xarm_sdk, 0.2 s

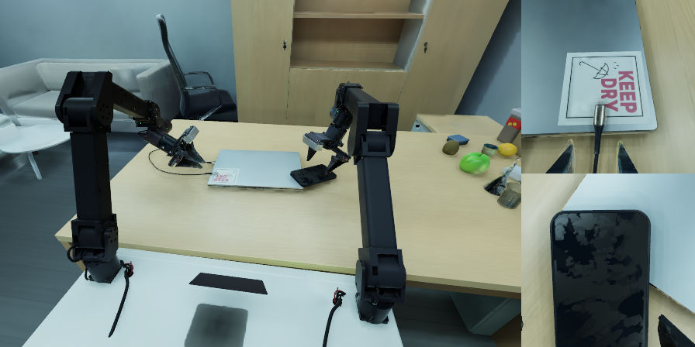R 429 -201 67, -24 37 -90, 78 62 5, 88. L 382 198 66, 4 -82 -57, -100 -5 1, 27. Camera -282 -110 532, 80 12 -59, 15 -99 0
right.set_servo_cartesian([429.3, -201.3, 66.6, 176.9, -25.6, 129.9])
right.set_gripper_position(850)
left.set_servo_cartesian([381.9, 197.7, 66.0, 178.7, -55.3, -85.9])
left.set_gripper_position(263)

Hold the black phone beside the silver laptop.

right.set_servo_cartesian([433.4, -195.7, 58.9, 173.4, -27.8, 131.9])
left.set_servo_cartesian([383.8, 185.8, 53.3, 178.6, -55.3, -87.2])
left.set_gripper_position(251)
